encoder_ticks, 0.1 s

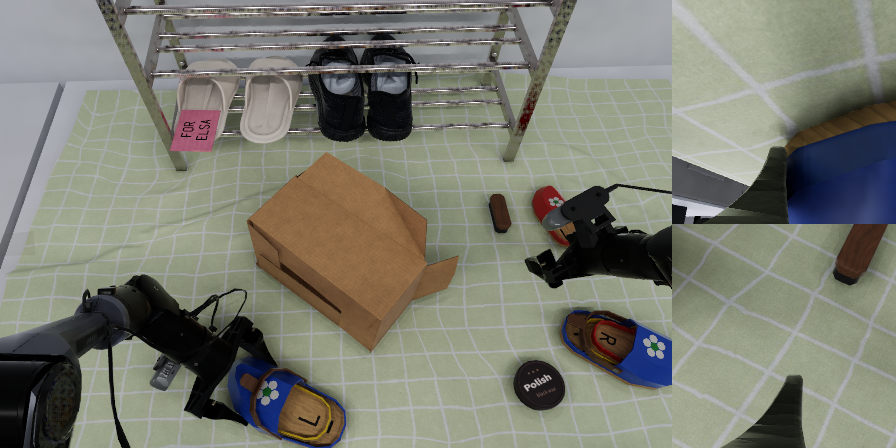R joints -12 96 -53 45 31 -74, 390 -299 85, 50 24 -83, 47 -88 2, 78. L joints -4 103 -44 -41 59 -39, 210 165 22, -27 -56 -78, 91 -42 -1, 82. Camera 6 50 777, 54 -2 -84, -3 -100 0
1914,3139,1443,2562,2400,1202,78,2001,3221,1544,1583,2725,1601,82

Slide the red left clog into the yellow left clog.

1884,3185,1382,2520,2420,1251,78,2001,3221,1544,1583,2725,1601,43
